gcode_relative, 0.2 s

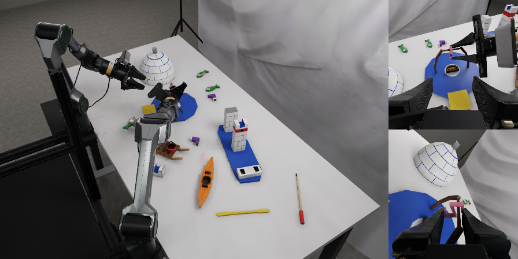R 397 262 100, 50 83 -25, 69 -21 70, 29. L 287 326 144, 76 -42 -49, -48 -88 0, 63. Camera -127 -825 1009, 36 63 -69, 86 -50 0

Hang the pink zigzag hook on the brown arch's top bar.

T1 G91 G1 X0.0 Y0.5 Z-0.5 A0.2 B-0.1 C0.1 S18.8
T2 G91 G1 X0.0 Y0.0 Z0.0 A0.0 B0.0 C0.0 S63.7
